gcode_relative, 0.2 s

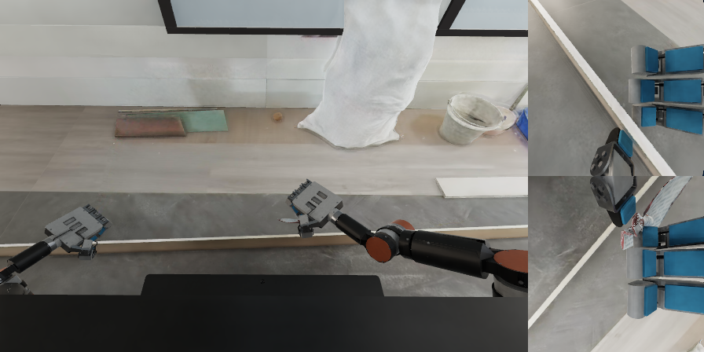R 510 -136 160, -6 -20 -98, -99 -11 8, 0, tips -98 -73 131, -85 -90 120, -50 -87 90, -26 -102 85. L 465 619 66, -11 49 -86, 99 5 -10, 4, tips -100 72 131, -84 91 118, -53 96 103, -27 110 94. Base. Camera 131 -2 953, 59 0 -81, 0 -100 0

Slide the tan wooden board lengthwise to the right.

T1 G91 G1 X-16.1 Y4.2 Z-21.2 A0.0 B1.3 C0.0 S0.0
T2 G91 G1 X0.2 Y0.0 Z0.3 A0.0 B0.0 C0.0 S3.4
